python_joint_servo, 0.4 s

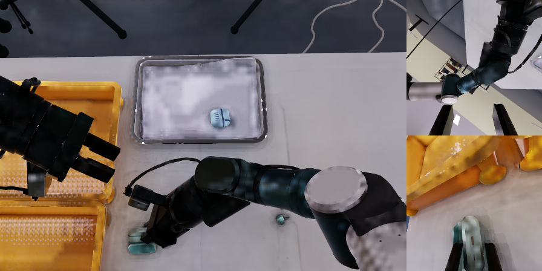R joints -78 -17 98 -51 30 -36 22, 246 115 28, -31 69 -66, 85 -10 -51, 24. L joints -63 79 -45 -96 -37 -74 138, 307 137 341, -30 -82 -49, 81 6 -59, 47. Camera 131 -6 860, 39 -1 -92, -1 -100 0
right.servo_j([-1.359, -0.294, 1.714, -0.884, 0.531, -0.635, 0.381])
right.gripper.move(0.024)
left.servo_j([-1.101, 1.372, -0.790, -1.669, -0.640, -1.292, 2.412])
left.gripper.move(0.047)

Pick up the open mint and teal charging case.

right.servo_j([-1.345, -0.362, 1.726, -1.016, 0.529, -0.508, 0.427])
right.gripper.move(0.000)
left.gripper.move(0.048)
